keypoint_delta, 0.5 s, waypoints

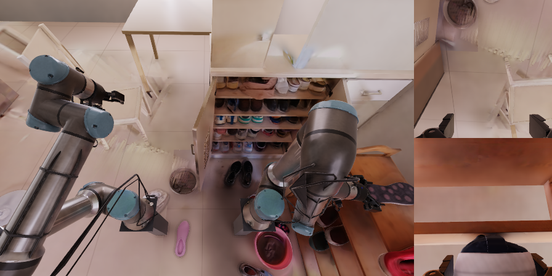R 738 755 222, 94 33 1, -1 1 100, 87. L -402 547 551, 2 87 50, -100 3 -3, 87. Camera 1244, 1 83 56, 100 -1 0

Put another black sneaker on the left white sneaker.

R499503501501499504501498495 L500500500496500500504500500
